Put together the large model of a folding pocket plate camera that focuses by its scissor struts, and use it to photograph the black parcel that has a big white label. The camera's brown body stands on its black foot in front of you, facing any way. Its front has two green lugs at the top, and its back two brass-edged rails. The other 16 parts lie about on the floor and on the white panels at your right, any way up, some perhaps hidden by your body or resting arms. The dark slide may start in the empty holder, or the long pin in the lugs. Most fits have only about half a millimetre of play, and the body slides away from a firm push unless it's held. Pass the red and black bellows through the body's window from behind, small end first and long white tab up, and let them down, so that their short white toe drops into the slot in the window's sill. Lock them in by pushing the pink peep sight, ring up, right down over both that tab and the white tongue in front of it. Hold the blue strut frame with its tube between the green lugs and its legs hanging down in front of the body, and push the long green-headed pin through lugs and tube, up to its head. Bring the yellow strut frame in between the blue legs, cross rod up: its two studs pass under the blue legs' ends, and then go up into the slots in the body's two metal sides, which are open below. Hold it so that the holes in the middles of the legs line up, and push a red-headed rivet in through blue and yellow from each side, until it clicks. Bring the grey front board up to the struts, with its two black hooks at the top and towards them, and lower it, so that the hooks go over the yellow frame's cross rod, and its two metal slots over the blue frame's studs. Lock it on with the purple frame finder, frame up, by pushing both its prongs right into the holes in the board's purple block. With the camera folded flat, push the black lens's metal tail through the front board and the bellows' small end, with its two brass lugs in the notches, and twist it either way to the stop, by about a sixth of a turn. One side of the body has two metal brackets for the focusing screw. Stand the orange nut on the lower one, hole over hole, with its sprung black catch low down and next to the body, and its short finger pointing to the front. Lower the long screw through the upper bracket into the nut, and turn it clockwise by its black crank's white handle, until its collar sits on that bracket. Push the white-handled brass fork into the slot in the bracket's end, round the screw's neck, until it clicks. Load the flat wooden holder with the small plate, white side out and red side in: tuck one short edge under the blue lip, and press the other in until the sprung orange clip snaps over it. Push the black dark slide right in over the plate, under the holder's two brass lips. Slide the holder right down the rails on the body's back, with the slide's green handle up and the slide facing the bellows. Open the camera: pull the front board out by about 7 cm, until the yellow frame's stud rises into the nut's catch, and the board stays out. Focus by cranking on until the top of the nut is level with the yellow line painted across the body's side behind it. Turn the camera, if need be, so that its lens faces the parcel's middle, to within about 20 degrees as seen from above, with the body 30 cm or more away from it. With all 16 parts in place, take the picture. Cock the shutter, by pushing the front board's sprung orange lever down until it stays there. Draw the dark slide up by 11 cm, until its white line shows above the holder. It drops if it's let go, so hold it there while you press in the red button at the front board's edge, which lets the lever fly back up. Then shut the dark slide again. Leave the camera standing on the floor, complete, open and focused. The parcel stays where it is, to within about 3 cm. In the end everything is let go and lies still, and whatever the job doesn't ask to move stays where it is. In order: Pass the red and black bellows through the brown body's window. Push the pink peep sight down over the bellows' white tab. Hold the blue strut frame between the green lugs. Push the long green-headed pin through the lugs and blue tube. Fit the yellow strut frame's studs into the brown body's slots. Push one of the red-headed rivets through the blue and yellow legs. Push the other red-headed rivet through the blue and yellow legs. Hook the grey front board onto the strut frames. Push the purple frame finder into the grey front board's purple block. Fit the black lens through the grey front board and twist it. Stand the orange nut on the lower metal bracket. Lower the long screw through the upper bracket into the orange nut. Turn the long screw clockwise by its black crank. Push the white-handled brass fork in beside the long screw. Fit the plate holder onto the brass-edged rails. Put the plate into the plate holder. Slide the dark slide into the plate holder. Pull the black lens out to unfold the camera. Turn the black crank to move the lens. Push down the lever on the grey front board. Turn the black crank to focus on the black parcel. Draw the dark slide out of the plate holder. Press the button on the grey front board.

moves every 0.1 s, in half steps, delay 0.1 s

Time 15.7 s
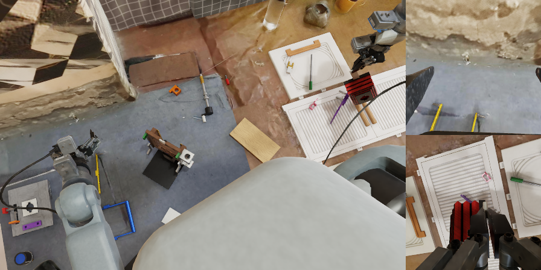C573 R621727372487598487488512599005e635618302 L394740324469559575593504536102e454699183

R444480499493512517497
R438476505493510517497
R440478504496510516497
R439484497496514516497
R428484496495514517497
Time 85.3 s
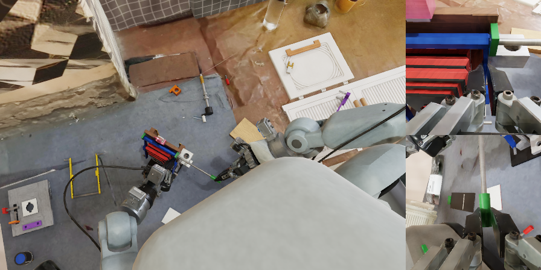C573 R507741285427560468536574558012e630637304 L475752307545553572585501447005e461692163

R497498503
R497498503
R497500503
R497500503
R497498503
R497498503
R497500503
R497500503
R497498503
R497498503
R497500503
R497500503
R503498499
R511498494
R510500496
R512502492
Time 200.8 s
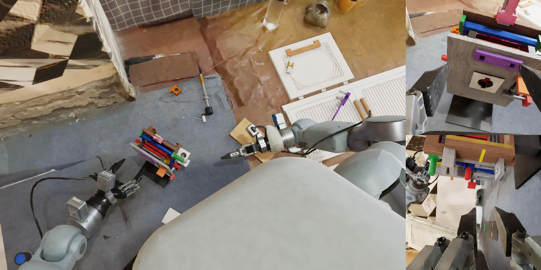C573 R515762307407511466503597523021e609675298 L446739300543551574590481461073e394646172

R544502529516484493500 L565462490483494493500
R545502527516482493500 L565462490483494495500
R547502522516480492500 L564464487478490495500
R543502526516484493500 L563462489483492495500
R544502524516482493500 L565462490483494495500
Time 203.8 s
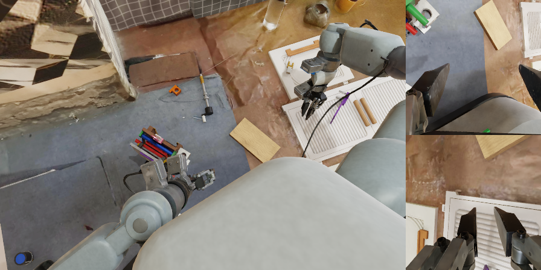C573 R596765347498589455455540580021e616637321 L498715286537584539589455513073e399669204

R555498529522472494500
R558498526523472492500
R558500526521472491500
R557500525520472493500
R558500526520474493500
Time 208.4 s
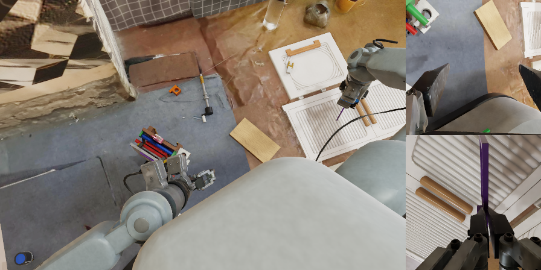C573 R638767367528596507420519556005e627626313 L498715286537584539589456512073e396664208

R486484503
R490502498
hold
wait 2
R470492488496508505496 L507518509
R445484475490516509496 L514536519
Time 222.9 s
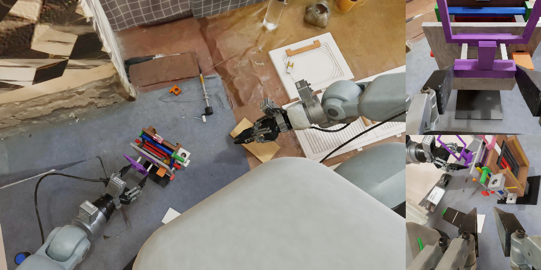C573 R521716309417551477514558580019e635610302 L448746296548552570582501443060e390644180

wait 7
L502502505503500499490
L505504509505498498490
L503504503
hold
hold
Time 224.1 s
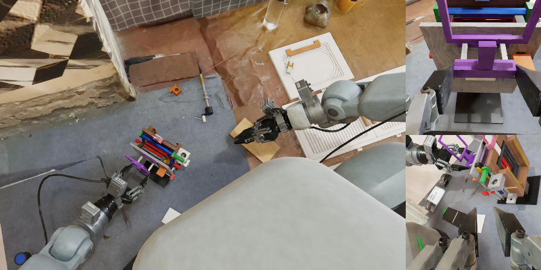C573 R521716309417551477514558580019e635610302 L449746297548550572583501444060e390645181

hold
L500500504
L504500510
L505500513
L507498514
L507500516
L508500518
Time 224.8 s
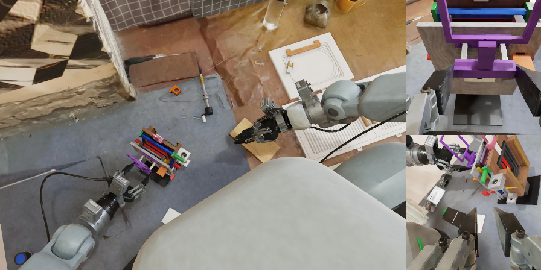C573 R521716309417551477514558580019e635610302 L451747299548550572583501444060e390646181

L505498515
L501498507
L500498504
L500498504
L500498504
L500498504
L500498504
L500498504
L500498504
L500498504
L500498504
L500498504
L500498504
L500498504
R515504526507492503511 L498498504
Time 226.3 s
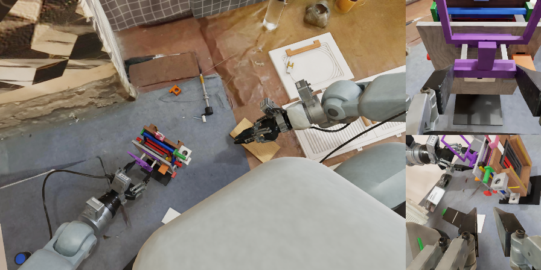C573 R521716309417551477514558580019e635610302 L451747300548550572583501444060e390647182

R532506550517484505511 L499498502
R533512561519486501507
R534510559519486501500 L497500501
R535510562520482504500 L498500499
R532510559518486503500
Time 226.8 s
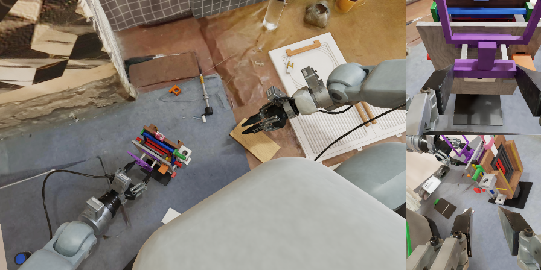C573 R530718321419551472498545589030e634613303 L451747300548550572583501444060e390647182

R527514561518482503500 L496500498497500501490
R528518563522474505500 L494498498497500503490
R509526562519474508500 L494498498497502503490
R495532550514474508500 L494496498497502503490
R469538528510470508500 L496496500
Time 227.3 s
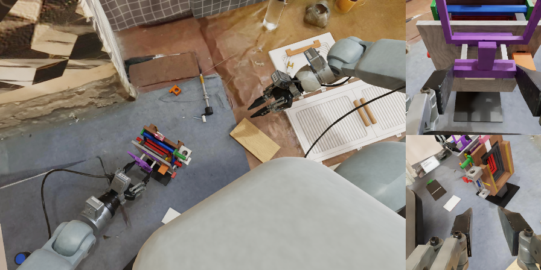C573 R533723333423551462475530592030e628625310 L450748299547553570582501443060e390646182

R456542519506468507500 L499494502
R442542509503468508500 L502496501
R441540506503470508500e430584538 L502496501
R459528505503482503500e451556525
R454522507504484502500
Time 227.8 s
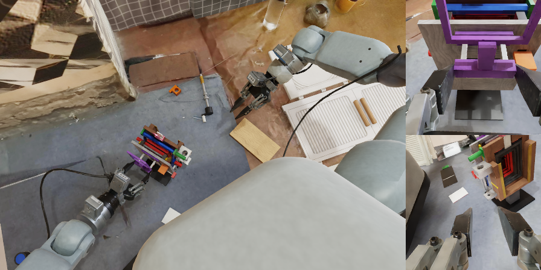C573 R520732335432548445450524583030e614643320 L450747299547553570582501443060e390646182

R447526502507478499500
R444518499506482500500
R449514498510486497500
R445516501514484493500
R430506497515482495500
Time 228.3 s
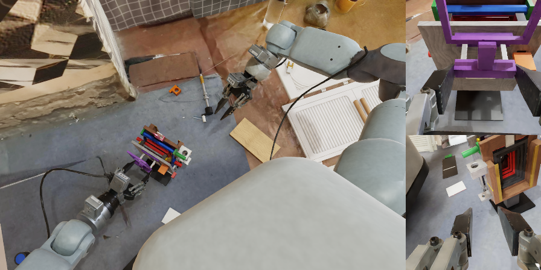C573 R508737336443555439438519576030e602649326 L450747299548553570582501443060e390646182

R428502496517484496500
R429504499518486492500
R426500496518486492500e449488531
R424498495519484495500e444484531
R431502495520484493500
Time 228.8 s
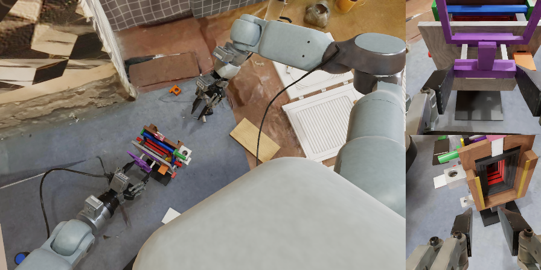C573 R490738337454568443429511570030e589650333 L450747299548553570582501443060e390645182

R431502495518486492500
R429502495518484492500
R430502497520484493500
R434502499518488492500
R461502501511492494500
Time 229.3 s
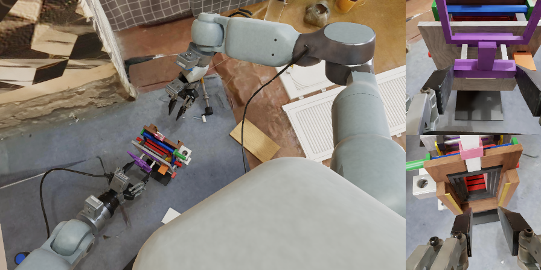C573 R472738337466580451422504562030e574648338 L450747299548553570582501443060e390645182

R468502500509494495500
R472506504510494496500
R466502499510492497500
R474504500508494497500
R480504501506496496500
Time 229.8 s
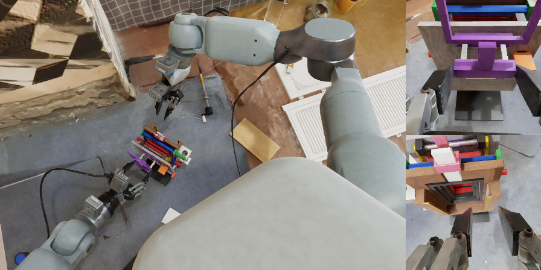C573 R464738337470585456418502558030e565647340 L450747299548553570582501443060e390645182

R485504500503498497500e475484507
R487504501503498497500e478484506
R490504504506496496500
R487504501505496498500
R487502499505498498500
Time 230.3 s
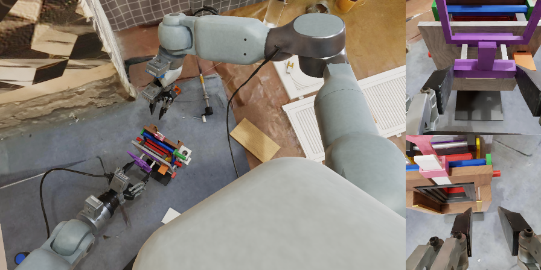C573 R460738337473587458417501556030e560645341 L450747299548553570582501443060e390645182

R496504500
hold
R499502497
R499502497
hold
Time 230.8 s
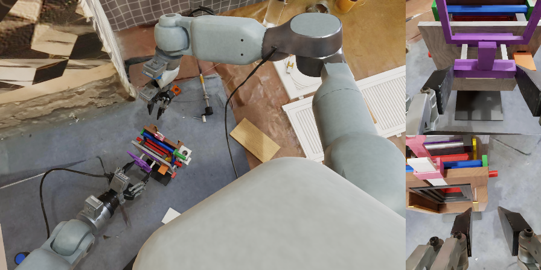C573 R459738337474588459417501556030e558645341 L450747299548553570582501443060e390645182

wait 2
R495520487498498499500
R489534480
R492538477
R495532485
R496526490
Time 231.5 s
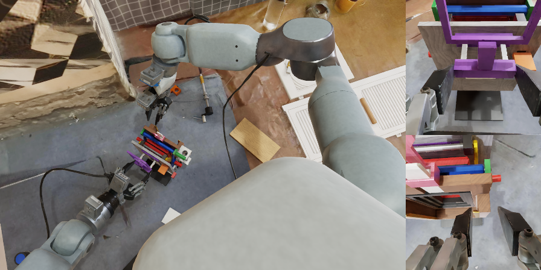C573 R457744334474587459417501555030e556647340 L450747299548553570582501443060e390645182

R496522490
R499516493
R498512495
R498514495
R498516495
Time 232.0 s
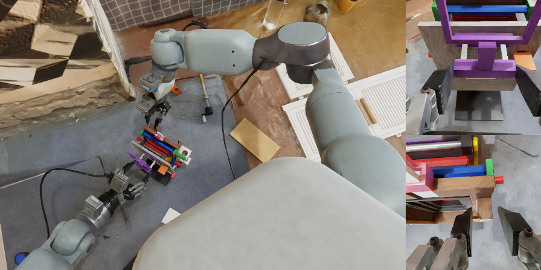C573 R456748332474587459417501555030e554649339 L450747299548553570582501443060e390645182

R499516493
R500510496
R499508497
R500506500500500500478
R501504498500500500478
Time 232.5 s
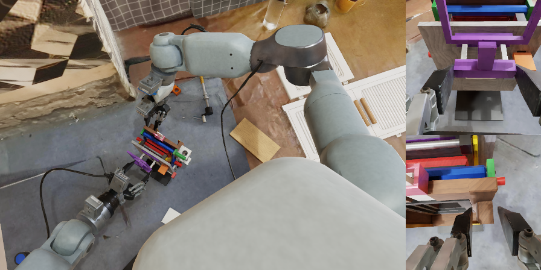C573 R455750331474587459416501555023e553650339 L450747299548553570582501443060e390645182

R503502499500500500486
R502502501500500500491
R500502500500500500491
R500502500500500500491
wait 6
L500498500
L499496502
hold
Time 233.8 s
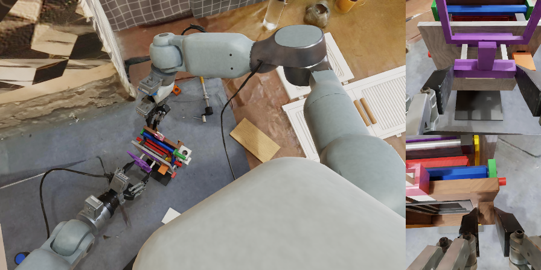C573 R456750331474587458416501555018e553651339 L450747299548553570582501443060e390645182

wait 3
L501500503
L502500505
L504500506
L506500507
L505500509
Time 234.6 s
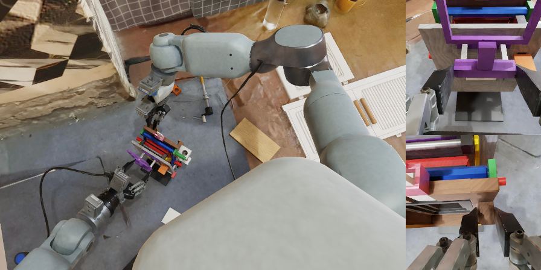C573 R456750331474587458416501555018e553651339 L451746300548553570582501443060e390646182

L504500510
L503500508
hold
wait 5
L502500505
L506500511
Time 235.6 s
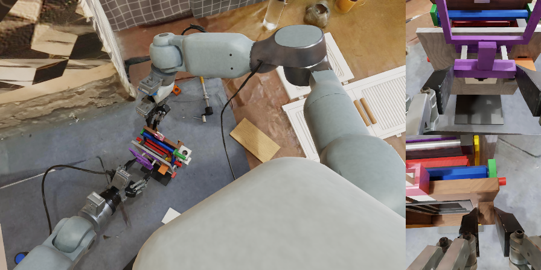C573 R456750331474587458416501555018e553651339 L452746302548553570582501443060e390647184

L507500514
L508500512
L508500512
L507500514
L505500509
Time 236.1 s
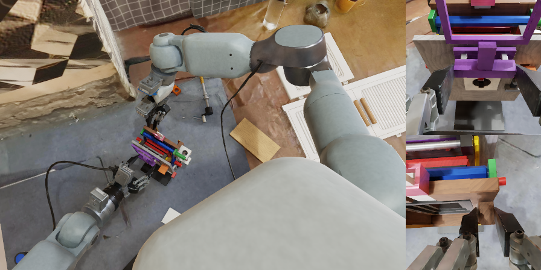C573 R456750331474587458416501555018e553651339 L454746305548553570582501443060e390648185

L505500509
L506500511
L505500509
hold
hold
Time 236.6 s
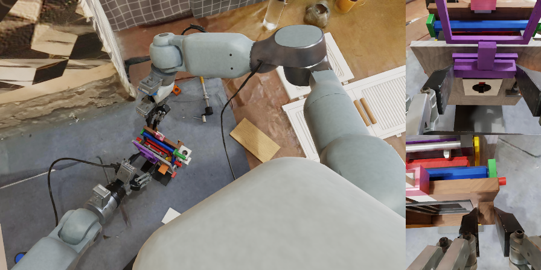C573 R456750331474587458416501555018e553651339 L455746306548553570582501443060e390649187

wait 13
L504500506
L505500509
L506500507
L505500504
L505500504
L505500504
L505500504
L505500504
L505500504
L505500504
L505500504
L505500504
L505500504
L505500504
L505500504
L505500504
L505500504
L506500507
L508500507
L508500507
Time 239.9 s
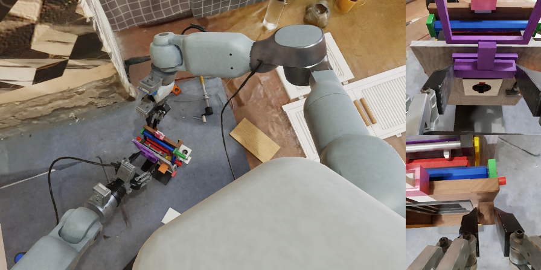C573 R456750332474588459416501555018e553650339 L455746307547553570582501443060e390650187

R500502496 L507500505
R500502494 L507500505
R500502494 L507500505
R500502494 L507500503
R500502494 L507500503
R500502494 L507500503
R500502494 L507500503
R500502494 L507500503
R500502494 L507500503
R500502494 L507500503
R500502494 L507500503
R500502494 L507500503
R500502494 L507500503
R500502494 L507500503
R500502494 L504502502
R500502494 L500502500
R500502494 L500502500500500500514
R500502494 L502502501500500500511
R500502494 L502500501500500500508
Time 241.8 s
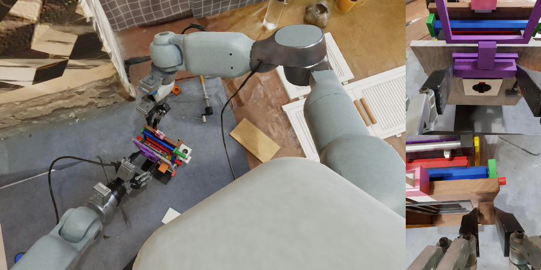C573 R456750332474588459416501555018e553650339 L455747308547553570582501443068e390650187

R500502494
R500502494
R500502494
R500502494
R500502494 L495500491
R500502494 L490498483
R500502494 L487498479
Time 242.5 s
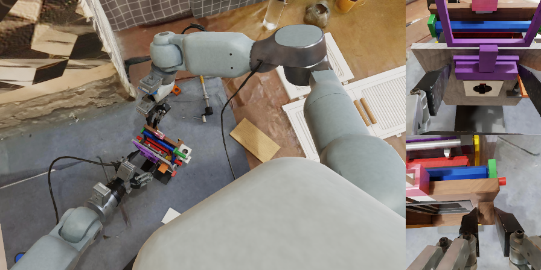C573 R456750332474588459416501555018e553650339 L453746307547553571583502444070e390649187

R500502494 L493500480
R500502494 L498500484
R500502494 L500502489498500499460
R500502494 L503502493498500499460
R500502494 L505502493500500500460
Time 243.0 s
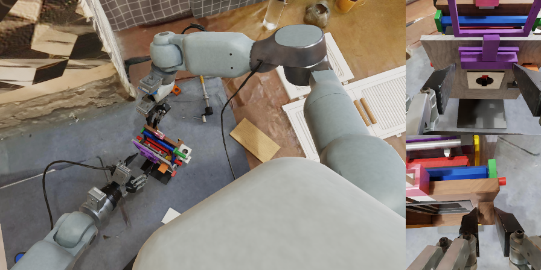C573 R456750332474588459416501555018e553650339 L451746305546553571583502444042e390647185

R500502494 L507502492500502500465
R500502494 L515504489498504499476
R500502496 L519502490497504497488
R500502496 L508502497
R500502496 L505502498
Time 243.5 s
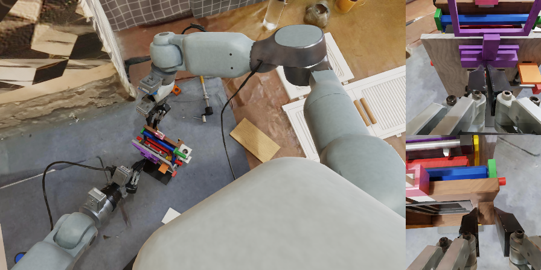C573 R456750332474587459416501555018e553650339 L452746304547554570583502444004e390647184

R500502496
R500502496
R500502496 L506502502
R500502496 L508502507
R500502496 L506500507
R500502496 L503498508
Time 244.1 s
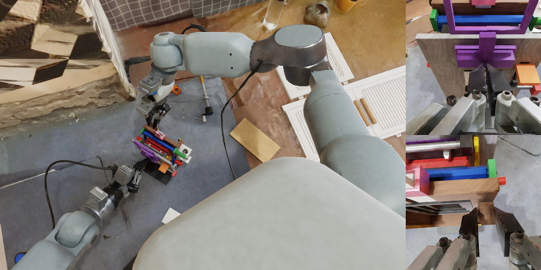C573 R456750332474587459416501555018e553650339 L453746305547554570582501443004e390648185

R500502496 L506498511
R500502496 L506496511
R500502496 L506494511
R500502496 L507492509
R500502496 L507492509
